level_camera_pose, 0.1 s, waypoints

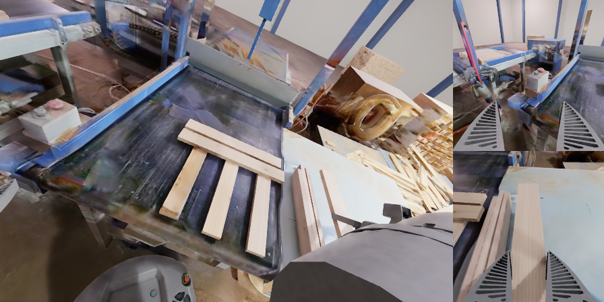R 657 503 286, 10 79 61, 99 0 -16, 69. L -344 418 165, -33 38 87, 93 0 36, 119. Base. Head -29 51. Camera 613, 24 69 68, 94 -33 0
R664626321510579561599500484069 L414605291467538587593500536119 B500500500 E500500

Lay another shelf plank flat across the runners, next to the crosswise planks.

R660625324510579561599500484029 E500499
